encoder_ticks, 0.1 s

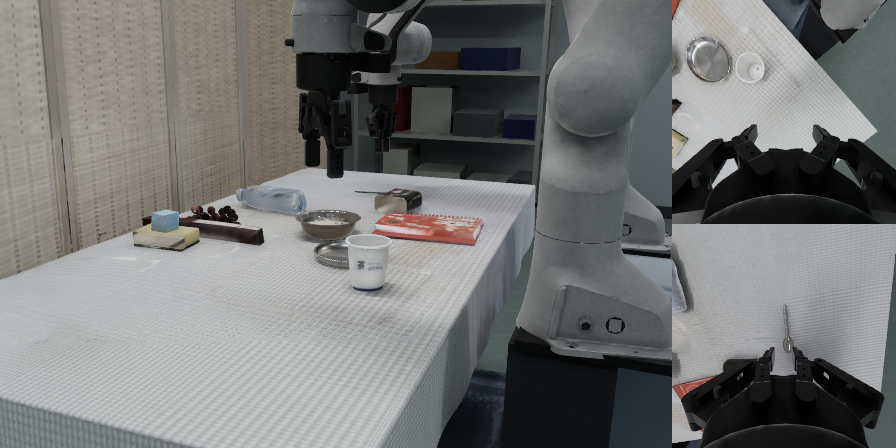R joints -2 18 -19 -121 8 137 -63, 535 -459 134, -1 -1 -100, -14 -99 1, 28. L joints 6 -31 9 -159 6 129 101, 338 341 225, 1 0 -100, -70 71 0, 85. Camera -55 1204 399, 38 -89 -26, -92 -40 0
2024,2247,1827,667,2134,3611,1329,28,2117,1694,2155,235,2119,3512,3192,85

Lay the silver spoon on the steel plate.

1999,2291,1843,712,2158,3609,1272,28,2117,1694,2155,235,2119,3512,3192,85
